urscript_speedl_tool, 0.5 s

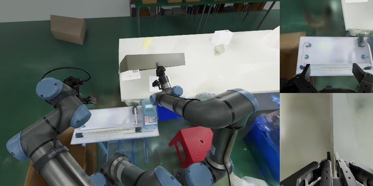R 131 593 852, -30 -51 80, 26 -86 -45, 9. L -320 565 440, -4 88 47, 99 -1 11, 87. Camera 940, -1 74 68, 100 2 0

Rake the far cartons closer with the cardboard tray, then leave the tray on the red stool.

speedl(in_tool([0.011, 0.026, -0.047, -0.01, -0.01, -0.01]), a=5) # right
rq_move(255) # right
speedl(in_tool([0.000, 0.000, 0.000, 0.00, 0.00, 0.00]), a=5) # left
rq_move(1) # left
